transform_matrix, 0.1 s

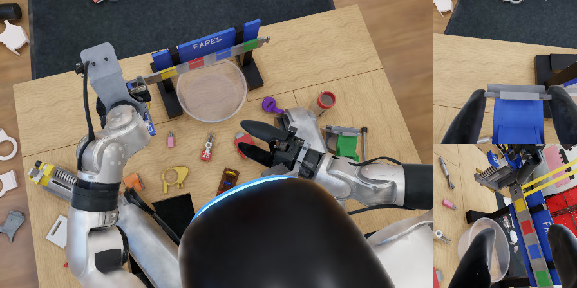R 231 -71 382, 76 61 -24, 49 -28 83, 45. L 411 105 352, 73 -2 -69, -3 -100 -1, 58. Camera 118 34 942, 21 -9 -97, -38 -92 0
right matrix: -0.438 0.486 0.756 0.231 0.739 -0.284 0.611 -0.071 0.511 0.827 -0.235 0.382; gripper: 0.045
left matrix: 0.684 -0.033 0.728 0.411 -0.031 -0.999 -0.015 0.105 0.728 -0.012 -0.685 0.352; gripper: 0.058

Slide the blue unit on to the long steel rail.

left matrix: 0.716 -0.043 0.697 0.413 -0.037 -0.999 -0.023 0.107 0.697 -0.010 -0.717 0.353; gripper: 0.017
